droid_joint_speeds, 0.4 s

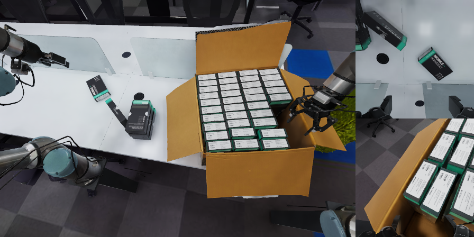R joints 101 -94 106 -79 -70 56, 297 -336 255, -42 27 -87, 73 67 -14, 69. L joints 73 -125 113 -103 -81 -17, 375 689 418, 46 3 -89, -3 100 1, 87. Camera -62 20 879, 46 18 -87, 19 -98 -10

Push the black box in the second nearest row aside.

[0.01, 0.00, 0.10, -0.10, 0.00, 0.73, 0.55, 0.00, 0.00, 0.00, 0.00, 0.00, 0.00, 0.00]
